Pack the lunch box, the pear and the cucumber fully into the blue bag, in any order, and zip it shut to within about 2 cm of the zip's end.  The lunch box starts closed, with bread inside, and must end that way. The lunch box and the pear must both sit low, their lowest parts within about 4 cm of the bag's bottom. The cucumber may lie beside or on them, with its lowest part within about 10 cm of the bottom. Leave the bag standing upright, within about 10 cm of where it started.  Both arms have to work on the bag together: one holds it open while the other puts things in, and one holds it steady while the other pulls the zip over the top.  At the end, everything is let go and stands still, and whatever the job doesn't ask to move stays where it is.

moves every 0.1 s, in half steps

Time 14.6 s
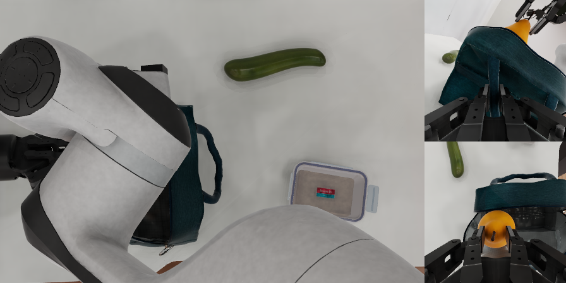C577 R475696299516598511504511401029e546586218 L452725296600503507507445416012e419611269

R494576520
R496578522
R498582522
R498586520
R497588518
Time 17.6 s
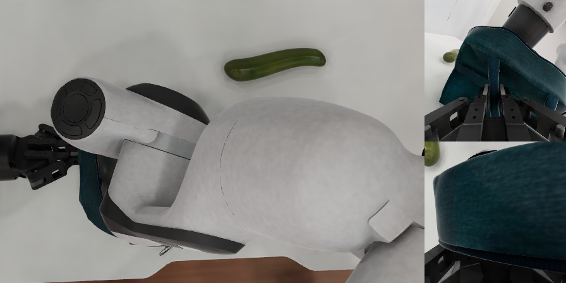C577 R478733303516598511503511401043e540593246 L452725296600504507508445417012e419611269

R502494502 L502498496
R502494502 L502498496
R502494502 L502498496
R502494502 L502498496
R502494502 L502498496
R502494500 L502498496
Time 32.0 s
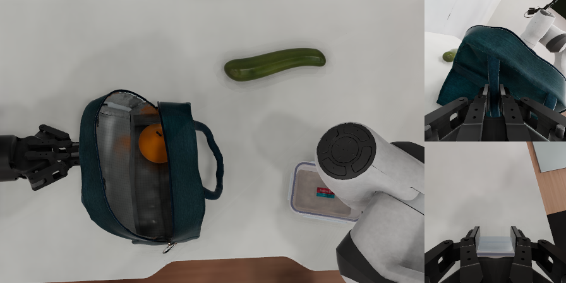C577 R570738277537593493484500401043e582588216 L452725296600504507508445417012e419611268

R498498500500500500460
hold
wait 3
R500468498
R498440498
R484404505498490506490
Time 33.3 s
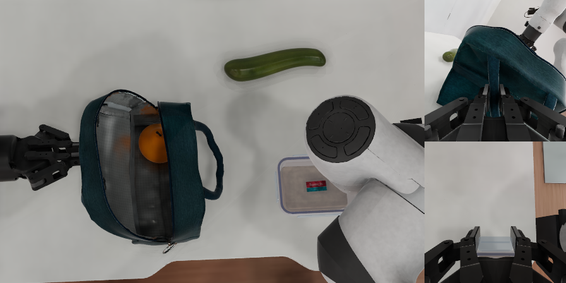C577 R561711282535594499509496400043e601600194 L452725296600504507508445417012e419611268

R414358522496434522490
R414360522497434518490
R408370527497430516490
R401378531497428514490
R389398536497428512490
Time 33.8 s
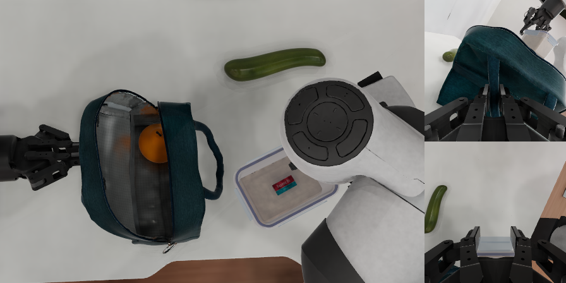C577 R542687288523596512550499414043e612608197 L452725296600504507508445417012e419611268

R381416539497428508490
R372444544500428504490
R366468554500430500490
R361492562500434498490e413424590
R360506572502436494490e389416588
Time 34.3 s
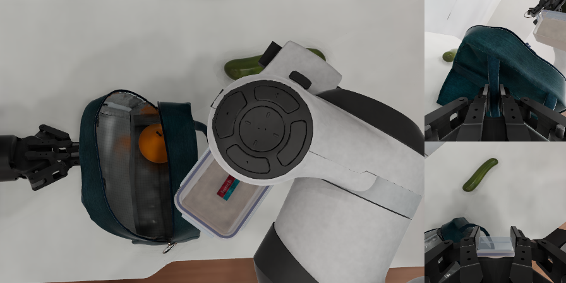C577 R515678293509597524583505445043e609603213 L452725296600504507508445417012e419611268

R362516578505436490490
R361520582507438488490
R363524584511438487490
R363526586513438487490
R367528588517438485490
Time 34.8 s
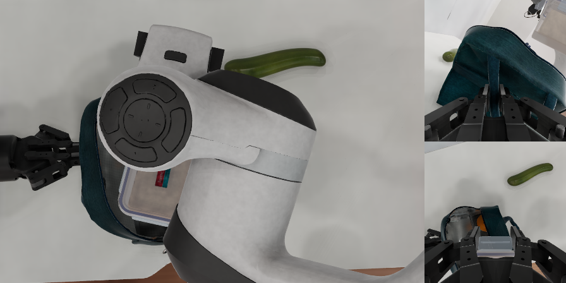C577 R487682301500595530598505483043e588591226 L452725296600504507508445417012e419611268

R369532590519438485490
R414522578517456487490
R457512563513476489490e413484505
R492500550509490493490e454492497
R509492539504494496490
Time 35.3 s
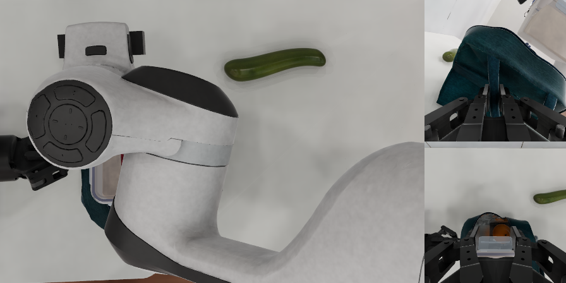C577 R471687308498593537600500505043e569587230 L452725296600504507508445417012e419611268

R516488531
R516488527
R512490521
R507494511
hold
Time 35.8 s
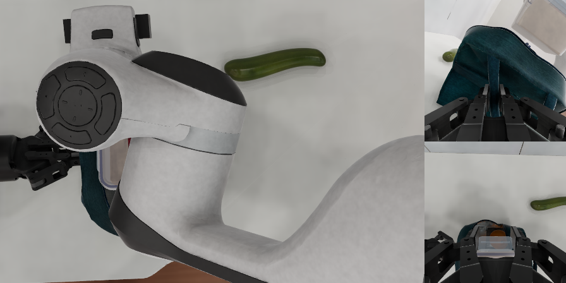C577 R473685312498593538600499506043e569587230 L452725296600504507508445417012e419611268

R498500496
R496502494
R498502496
hold
hold
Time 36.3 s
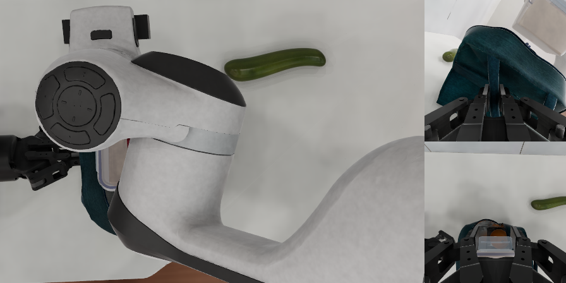C577 R473685312498593537600500506043e569587230 L452725296600504507508445417012e419611268

hold
R500508498
R500514498
R500518498
R500524498
R502528500
R502528502
R504530504
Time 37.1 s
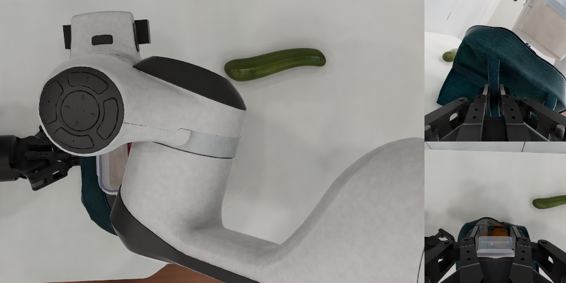C577 R473687311497593537600500507043e568587230 L452725296600504507508445417012e419611268

R504532506
R504530506
R504532504
R502532504
R502530504
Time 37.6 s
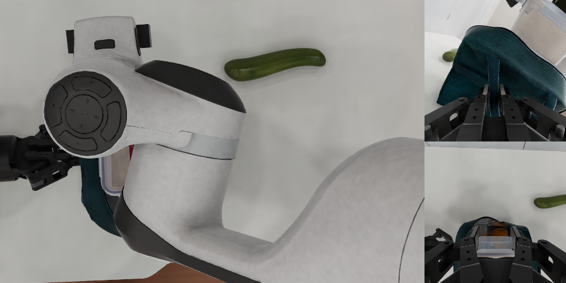C577 R473691311497593537600500508043e566586230 L452725296600504507508445417012e419611268

R502530504
R504530504
R504530504
R504530504
R504532504
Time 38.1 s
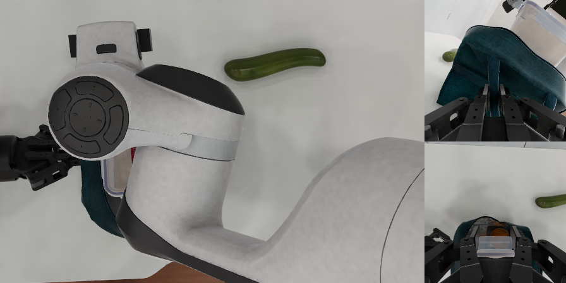C577 R473694311497593537600500508043e564586230 L452725296600504507508445417012e419611268

R504530504
R504530504
R502532504
R502530504
R502532502
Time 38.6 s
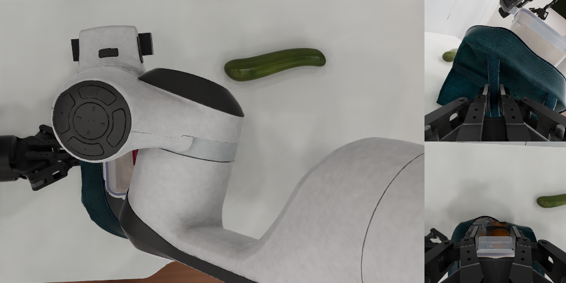C577 R473697311497593537600499509043e561586230 L452725296600504507508445417012e419611268

R504532502
R504530502
R504530502
R504530502
R504530502
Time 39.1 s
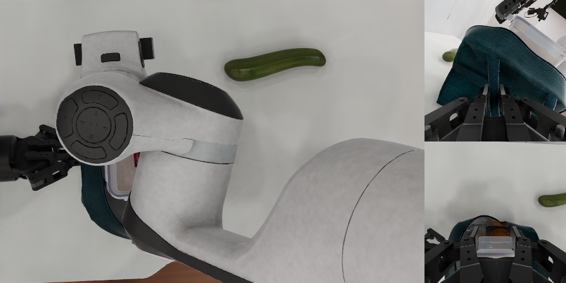C577 R473700311497593537600499508043e558586230 L452725296600504507508445417012e419611268

R504532502
R504532502
R504530502
R506530500
R506530500
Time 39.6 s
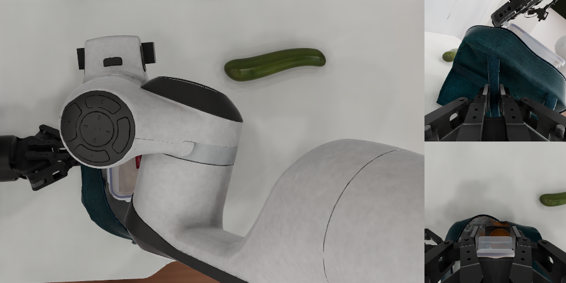C577 R473704311498593537600499508043e556586231 L452725296600504507508445417012e419611268

R506530500
R508530499
R508532499
R508530499
R510530497
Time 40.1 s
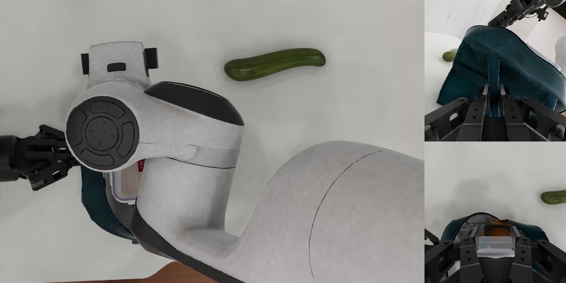C577 R473707311497593536600500508043e554586231 L452725296600504507508445417012e419611268

R510528497
R512528497
R512526497
R512528495
R512526497
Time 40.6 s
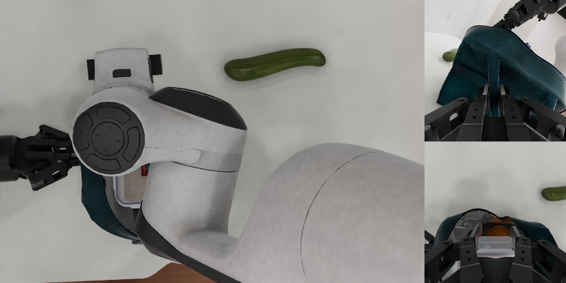C577 R474710309497593536600500507043e552587231 L452725296600504507508445417012e419611268

R514526495
R514526497
R514524497
R514524495
R516524495
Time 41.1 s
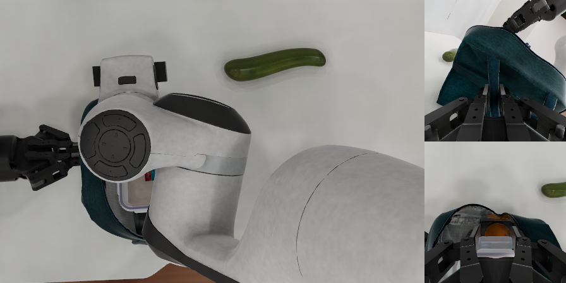C577 R475713308498594535600500507043e552587231 L452725296600504507508445417012e419611268

R516524495
R517524493
R515526493
R515524493
R513524493
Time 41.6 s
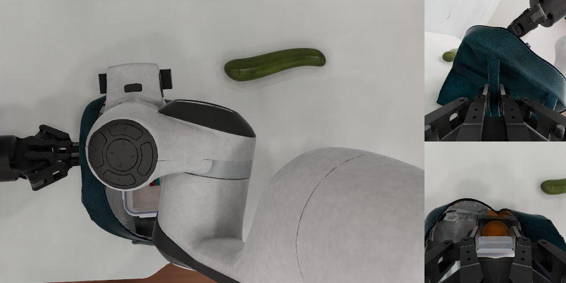C577 R477715307498593535600500507043e551587231 L452725296600504507508445417012e419611268

R513526491
R513524491
R513526491
R513526491
R511526491
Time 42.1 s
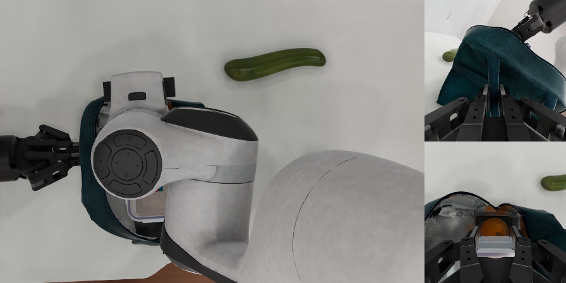C577 R478717305498593536600500507043e551587231 L452725296600504507508445417012e419611268

R511526491
R509528491
R509526491
R509528493
R509530493
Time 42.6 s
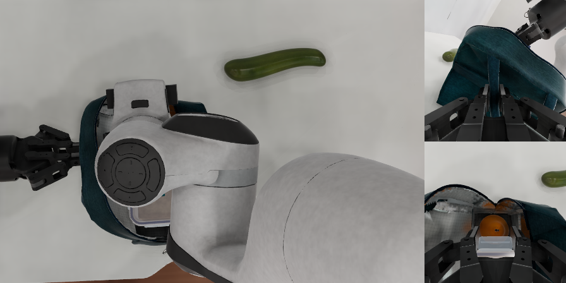C577 R478720303498593536600500507043e549587231 L452725296600504507508445417012e419611268

R506528494
R506530494
R506530496
R506530496
R508530499
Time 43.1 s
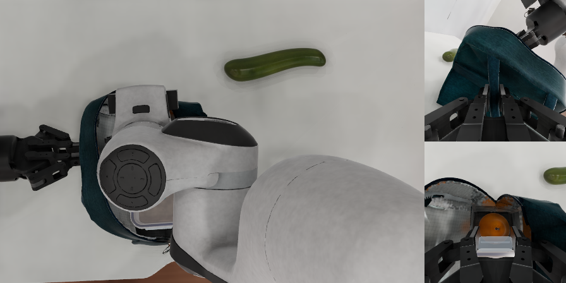C577 R478723303498593536600500507043e545588231 L452725296600504507508445417012e419611268

R508532499
R508530499
R508530499
R506532498
R506530498
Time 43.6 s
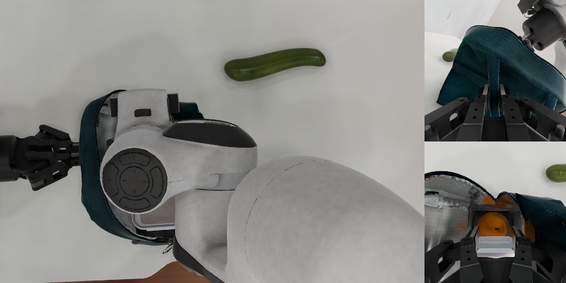C577 R478727302498593536600500507043e541588231 L452725296600504507508445417012e419611268

R506530500
R506530500
R506528500
R506528502
R506530502
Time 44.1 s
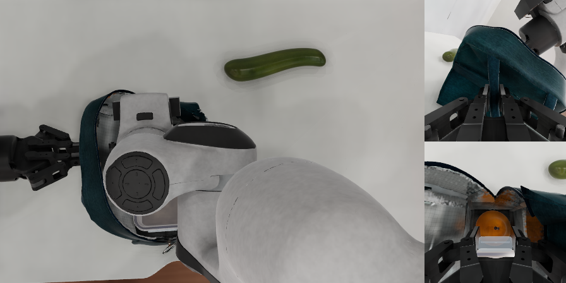C577 R479730302498593536600500507043e536590232 L452725296600504507508445417012e419611268

R506528502
R504528502
R504528504
R502526504
R502522504
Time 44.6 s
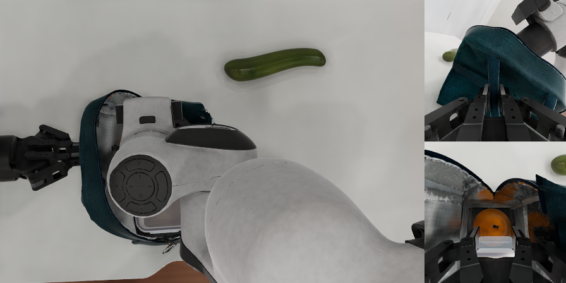C577 R479734302498593536600500506043e533591232 L452725296600504507508445417012e419611268

R502516506
R502510506e487506509
R499508508e491504509
R499506508504500498514
R500504506504500498514
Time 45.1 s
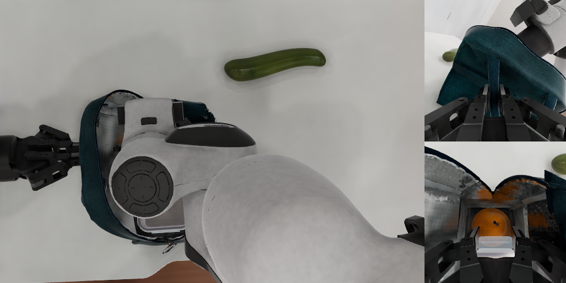C577 R479735302498593536600500507045e531592233 L452725296600504507508445417012e419611268

R498504504504500498514
R498504502502502498510
R500506500
R502506500
R504504500
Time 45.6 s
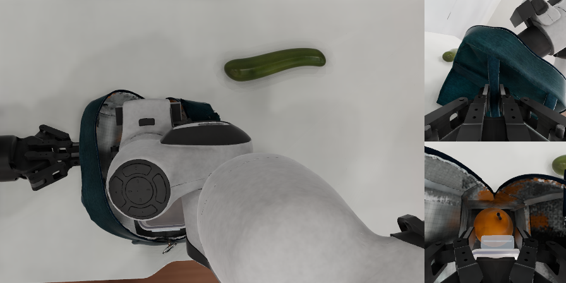C577 R479735302498593537600499506056e530592233 L452725296600504507508445417012e419611268

R504502500
hold
hold
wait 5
R502486500
R502474500
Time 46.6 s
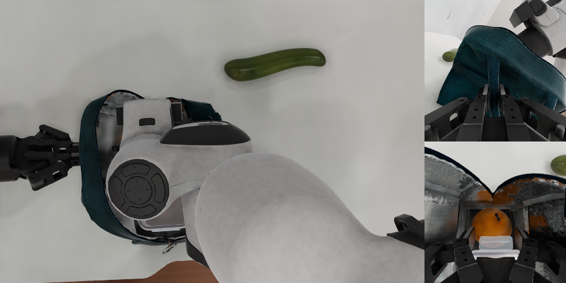C577 R479736303499593538600498506056e531592233 L452725296600504507508445417012e419611268

R504462498
R505452492
R504452476494486504500
R505458460490472503500
R507468454486462497500
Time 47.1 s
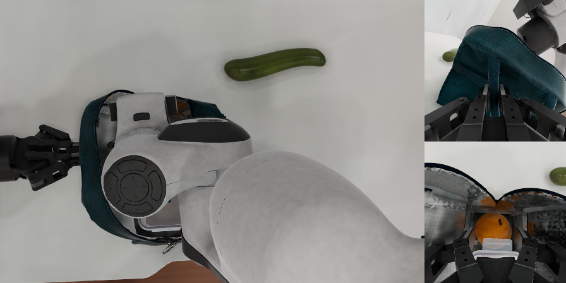C577 R478730304498592538599497512056e535590232 L452725296600504507508445417012e419611268

R514480453483456493500
R511486457481452489500
R511488463483450487500
R509490465483450487500
R509490467483450487500
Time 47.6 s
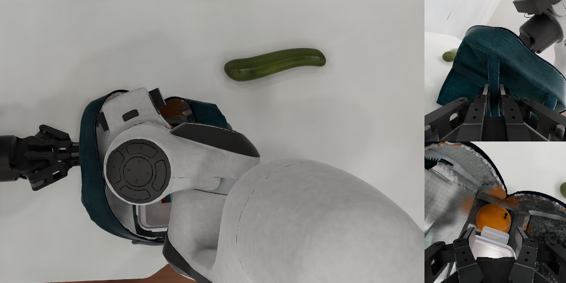C577 R479729301497595530590489542056e540589232 L452725296600504507508445417012e419611268

R509490467483448489495
R508488469483448489495
R508488469485448491494
R506486470485448491500
R504486472483448491500
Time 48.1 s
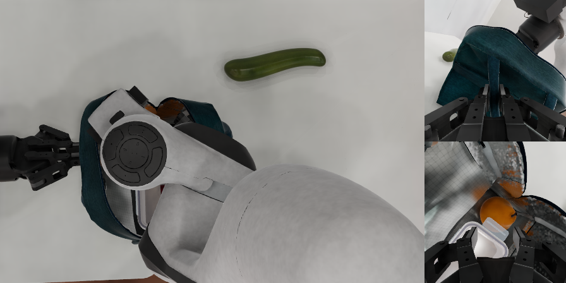C577 R479729298499597522571485569051e540588231 L452725296600504507508445417012e419611268

R502486472483446493500
R500484476483446493500
R498484478484446495500
R498484478484446495500
R498484478482446497500
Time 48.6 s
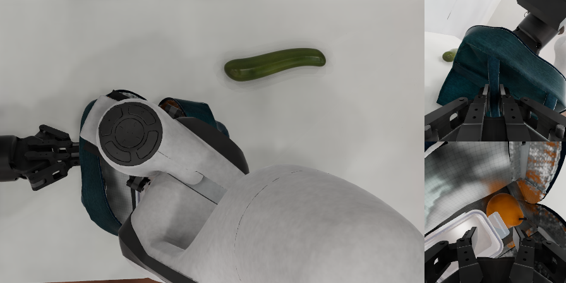C577 R480729297500599515542487590050e541588231 L452725296600504507508445417012e419611268

R498484476482446497494
R496484478482446499494
R496484478482446499493
R494484477482446501500
R490470477482452501500
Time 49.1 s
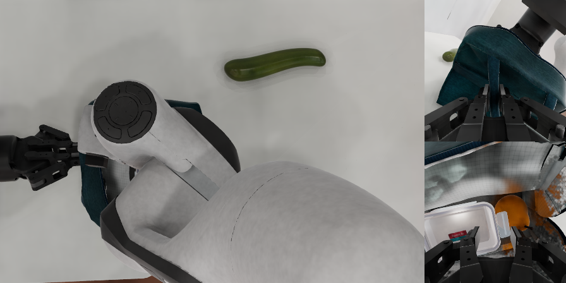C577 R480727296502600507509493599043e541588231 L452725296600504507508445417012e419611268

R486456475484458503500
R476412476488472505500
R468374477489482507500
R469342480491490507500
R477326480493494508500
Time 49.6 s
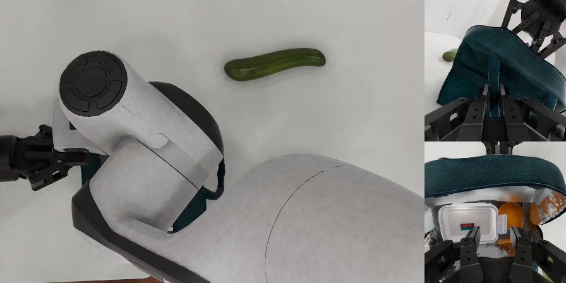C577 R475712295503600502495498600043e549587229 L452725296600504507508445417012e419611268

R514342503495494508508e615490469
R546364524495492508508e605496470
R573408544498492506519
R584442553498490504512
R583464548498488502511
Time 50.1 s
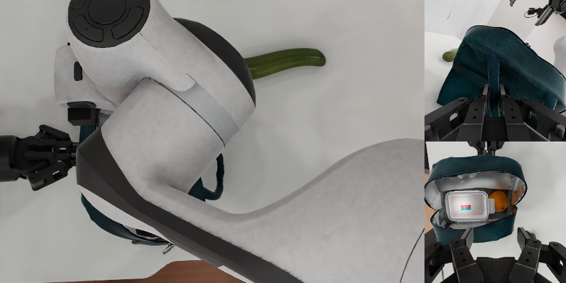C577 R483690303501600502495498600062e564586225 L452725296600504507508445417012e419611268

R558480528496488502500
R556484528496488502500
R560484535496488504500
R569484543496488504500
R558484532496488504500
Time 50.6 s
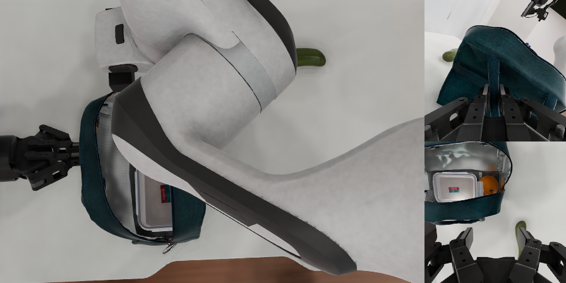C577 R494688313502600502492498600063e566586226 L452725296600504507508445417012e419611268

R560488535498488504500
R561492537498488504500
R569496543496488504500
R556498532496488504500
R558510534496488504500
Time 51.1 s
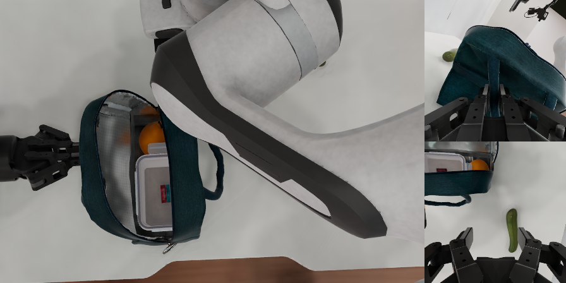C577 R506687322501600502489498599063e568586226 L452725296600504507508445417012e419611268

R555524538496488502500
R561536545498486502500
R545534540498488502500
R539552539498488502500
R533566537498490502500
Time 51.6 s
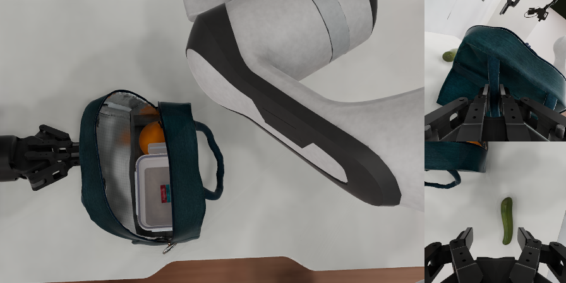C577 R516691329501600502485499599063e567586228 L452725296600504507508445417012e419611268

R533582539498490502500
R522572530498492504500
R520580526498492504500
R518588521498492504500
R522596522498490506500
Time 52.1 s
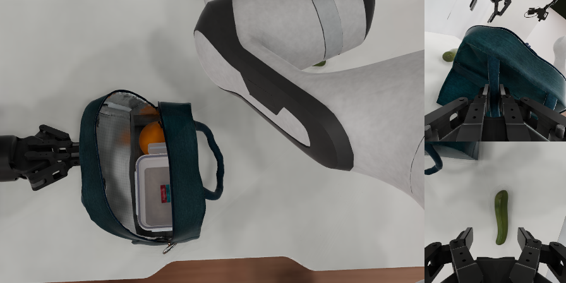C577 R521703335501600502482499598063e557587234 L452725296600504507508445417012e419611268

R521582516498492504500
R527584520498492502500
R526586522498492502500
R530590526500492504500
R528578524500494502500
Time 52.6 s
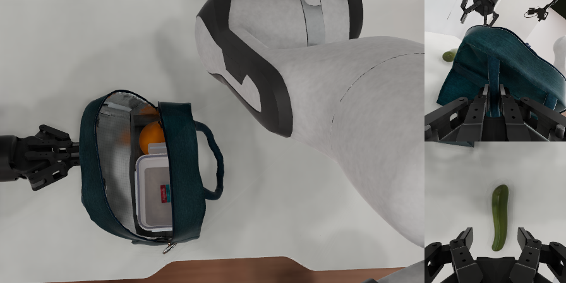C577 R526717338500600500478500598063e544590240 L452725296600504507508445417012e419611268

R524570524
R518560521e459526541
R512550523502494502500e471524538
R510542521502494504500
R509534519502494504500
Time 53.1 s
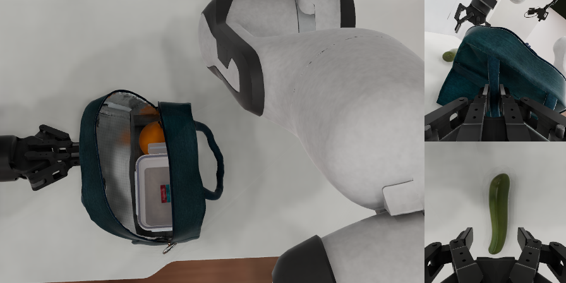C577 R530727341502600500477501597063e537594247 L452725296600504507508445417012e419611268

R507528519502496504500
R505524518502496504500
R503522518504496504500
R503522516504496504500e498512522
R505522516504496504500e500510522
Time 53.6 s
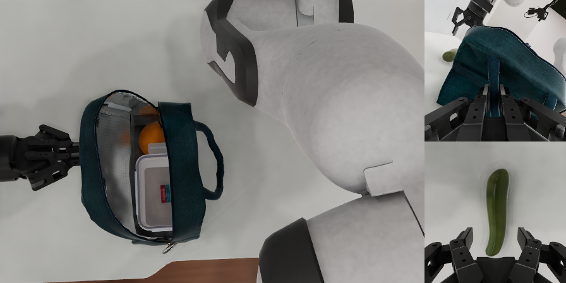C577 R531731342502600500476501597063e536596250 L452725296600504507508445417012e419611268

R505518514502498504500
R505510512
R503506512
R499504510502496504500
R499504510502496504500
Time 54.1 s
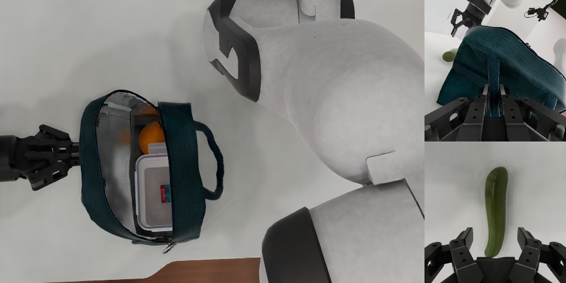C577 R532732343501600499476501597063e536597251 L452725296600504507508445417012e419611268

R499504508502496504500
R499504508
R500502506
R500502504
hold
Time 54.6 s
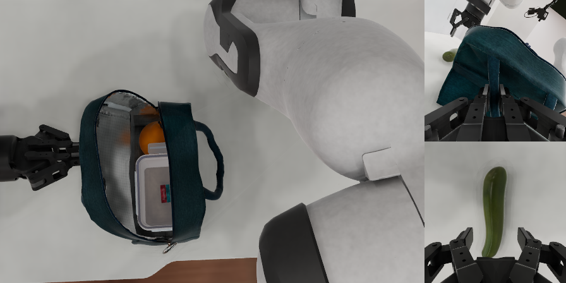C577 R532733344500600500474500597063e536597252 L452725296600504507508445417012e419611268

hold
hold
hold
R496528496500498500500
R493558491500496500500
R495560492
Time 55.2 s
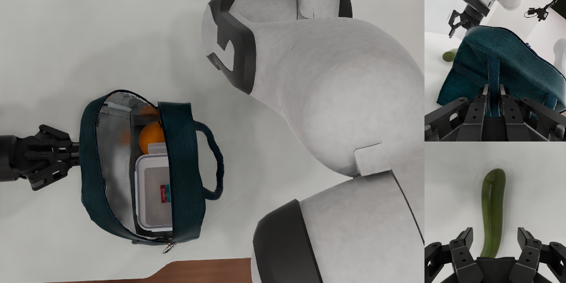C577 R531736344498600501474499596063e535598254 L452725296600504507508445417012e419611268

R499566490e493524536
R501562492500496498500e503522538
R500552496
R504542498
R502524500
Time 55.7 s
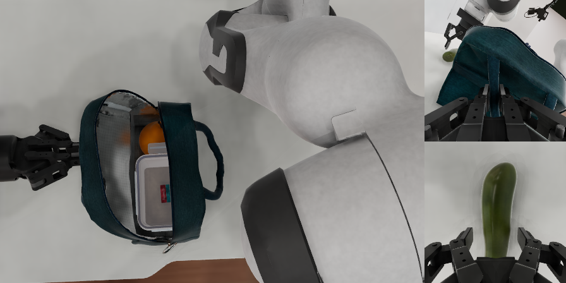C577 R531748342500600500472500596063e533603260 L452725296600504507508445417012e419611268

R498510502
R494500504e510498503
R494494504e512496501
R498494504
R502492500
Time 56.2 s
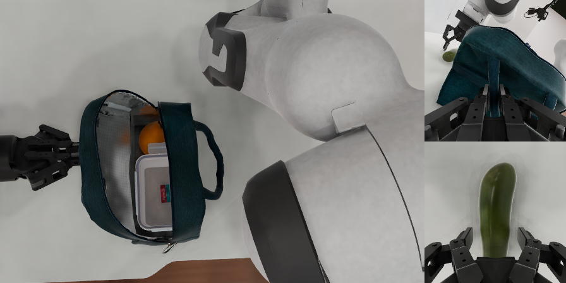C577 R530749343499600500472499596063e533604262 L452725296600504507508445417012e419611268

R504492498
R502494496
R500494496500500498460
R500494496500502498460
R498494496500502500460
